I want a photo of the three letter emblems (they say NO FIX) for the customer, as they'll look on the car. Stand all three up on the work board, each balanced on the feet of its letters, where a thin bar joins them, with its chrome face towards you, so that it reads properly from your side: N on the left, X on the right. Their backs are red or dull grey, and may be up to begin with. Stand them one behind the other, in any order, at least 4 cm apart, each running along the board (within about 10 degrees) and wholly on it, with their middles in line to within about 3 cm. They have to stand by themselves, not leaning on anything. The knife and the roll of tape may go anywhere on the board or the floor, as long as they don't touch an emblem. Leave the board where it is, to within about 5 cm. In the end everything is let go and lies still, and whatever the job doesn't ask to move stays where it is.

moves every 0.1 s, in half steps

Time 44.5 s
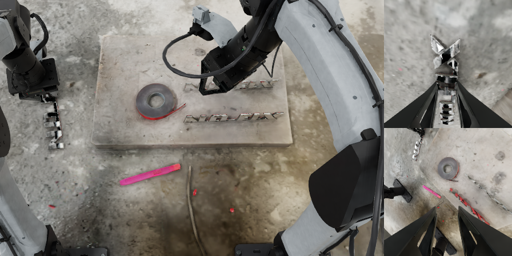C568 R515638325458591492563535569040 L422682342503600501596497527036

L499440491497502502490
L498406501
L524378513521528509490
L550356526541550513490
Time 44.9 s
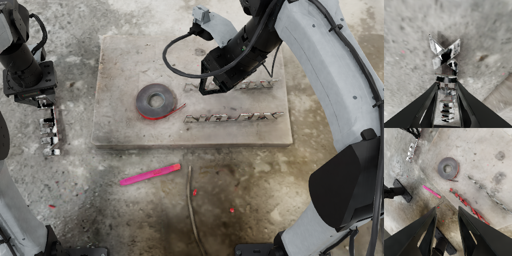C568 R515638325458591492563535569040 L424675337502600495597499523036

L589366511550576516490
L615396492550590516490
L619434477544596518490
L614450473542596521490
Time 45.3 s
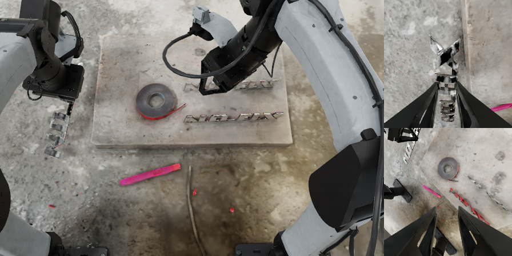C568 R515638325458591492563535569040 L443663335499598520597506478036

L606454476543596523490
L603450479546596524490
L598450479549594524490
L600452478550594526490
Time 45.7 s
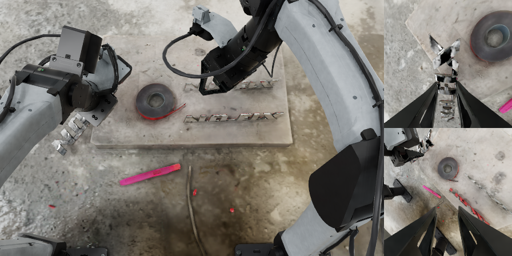C568 R515638325458591492563535569040 L461661330504591542574526437036

L600452475550592526490
L602454474553590526490
L605452475556588527490
L606452473559588527490
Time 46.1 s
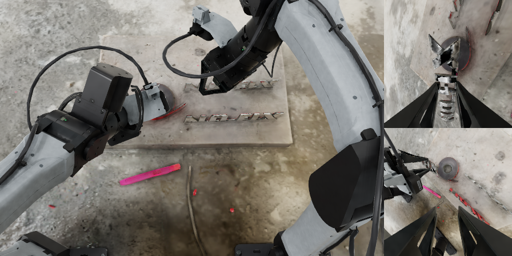C568 R515638325458591492563535569040 L479658325520578560534552422036

L611452470562586525490
L614454468565584525490
L621456463563578524490
L623456462565572522490
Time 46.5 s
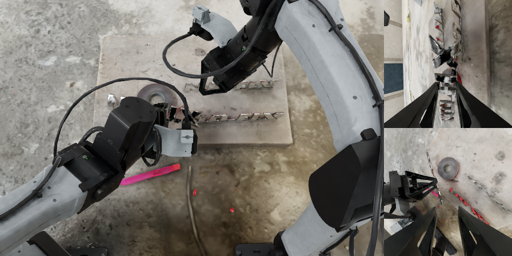C568 R515638325458591492563535569040 L498654319543558570495578438036

L614460463557560518490
L603470466549550517490
L588474472539538514490
L579472476533530508490
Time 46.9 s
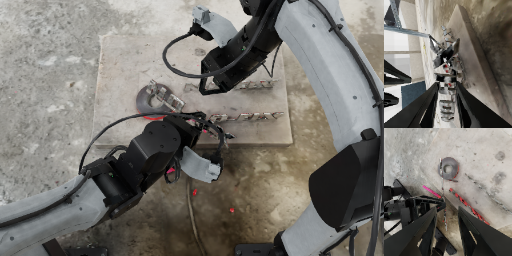C568 R515638325458591492563535569040 L514653314558544569476589463036

L562472480526520506490
L553468485521514502490
L537464493516508498490
L526460499511504495490
